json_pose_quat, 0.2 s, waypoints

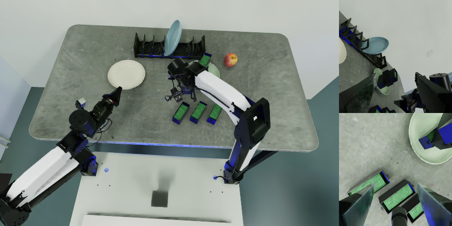R 326 -98 154, 37 -8 -92, 47 -84 26, 63. L 241 179 254, 91 -41 0, -20 -45 87, 59. Camera -187 -29 920, 47 1 -89, 5 -100 2
{"right": {"position": [0.326, -0.098, 0.154], "rotation": [0.090, 0.944, 0.267, 0.172], "gripper": 0.063}, "left": {"position": [0.241, 0.179, 0.254], "rotation": [0.474, 0.672, 0.221, 0.524], "gripper": 0.059}}

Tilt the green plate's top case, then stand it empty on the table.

{"right": {"position": [0.356, -0.108, 0.171], "rotation": [0.107, 0.945, 0.179, 0.251], "gripper": 0.064}, "left": {"rotation": [0.473, 0.673, 0.221, 0.523]}}
